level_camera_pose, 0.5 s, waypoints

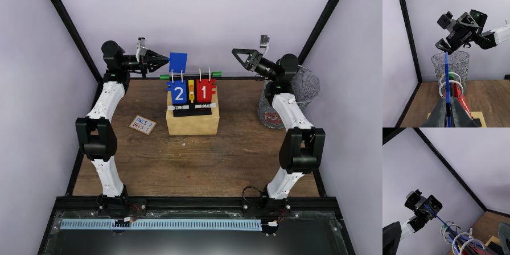R 159 523 638, -87 -18 46, 24 67 71, 93. L -103 546 627, 100 -2 5, 5 7 -100, 3. Camera 959, -1 86 52, 100 1 0
R540631409413482546524567571093 L474636407600498505505507400003

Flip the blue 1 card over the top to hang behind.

R540631409413481546524567571093 L472640416600499505504461408002
